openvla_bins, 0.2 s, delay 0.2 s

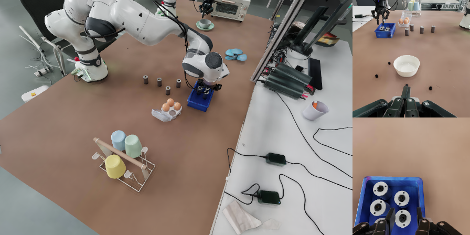R 200 -178 976, 16 13 98, 93 32 -19, 38. L 219 -832 1299, -35 93 -7, -93 -33 16, 0. Camera 769, 6 -58 -82

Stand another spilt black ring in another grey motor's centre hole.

132 94 152 128 128 129 110 128 128 128 128 128 128 1
